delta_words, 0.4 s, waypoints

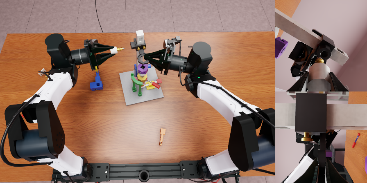R 39 510 346, -97 3 26, 3 100 0, 8. L -96 508 372, 97 1 24, -12 -84 52, 24. Camera 795, 1 93 38, 100 -1 0

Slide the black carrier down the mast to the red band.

R right 1 up 4 away 1 tipaway 1 cw 2 tipleft 1 close 8 L up 1 tipaway 0 close 24
